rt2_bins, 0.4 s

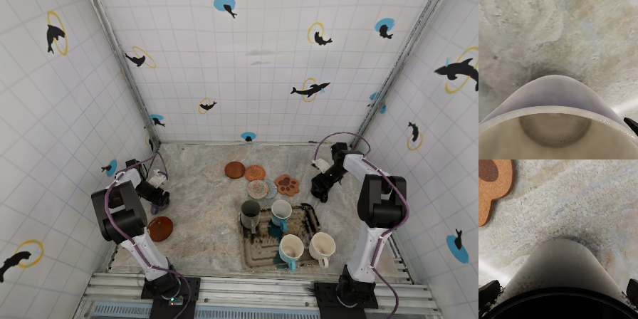R 437 -307 59, 20 16 -97, 57 -82 -2, 95. L 343 442 50, 22 -11 -97, -40 -92 1, 95. Camera -124 46 864, 66 3 -75, 4 -100 -1

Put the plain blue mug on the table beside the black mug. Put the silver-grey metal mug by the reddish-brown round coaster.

0 127 128 130 129 129 128 0 126 128 130 127 129 128 0
